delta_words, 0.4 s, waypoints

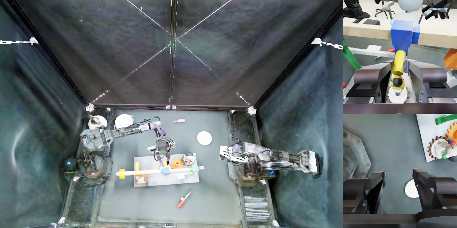R 313 1052 250, -19 98 3, -95 -19 25, 41. L -14 1050 222, 20 47 -86, -97 -2 -24, 17. Camera 1256, 2 90 45, 100 -2 0

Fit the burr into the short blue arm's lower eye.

R left 50 down 16 away 108 tipnear 13 cw 32 tipleft 7 close 1 L up 1 away 2 tipaway 1 close 14
